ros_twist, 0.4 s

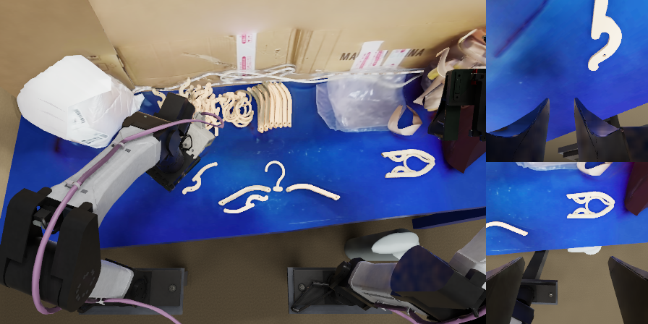R 270 -372 298, 46 3 -89, 3 -100 -2, 87. L 232 163 44, -1 1 -100, -64 -76 0, 25. Camera 56 -13 811, 28 0 -96, 0 -100 0

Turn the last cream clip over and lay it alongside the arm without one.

right_twist: {linear: {x: 0.000, y: 0.000, z: 0.000}, angular: {x: 0.00, y: 0.00, z: 0.00}}
right_gripper: {position: 0.087}
left_twist: {linear: {x: 0.058, y: -0.093, z: 0.047}, angular: {x: -0.03, y: -0.04, z: 0.00}}
left_gripper: {position: 0.025}
